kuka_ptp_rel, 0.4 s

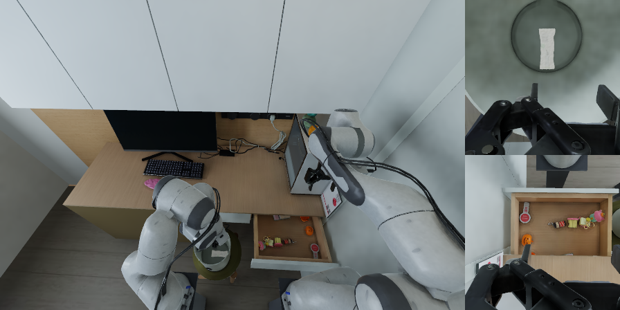R joints 17 -25 -17 -119 -7 77 0, 338 -339 421, -32 0 -95, 0 100 0, 87. L joints -33 30 1 -161 4 190 56, 273 135 -96, 0 2 -100, 100 -4 0, 68. Camera -79 2 1111, 66 5 -75, 5 -100 -2

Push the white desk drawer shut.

L: PTP_REL {A1 0.20, A2 -0.71, A3 -0.20, A4 -0.14, A5 -0.12, A6 -0.53, A7 0.13}
L: GRIP(67.8)
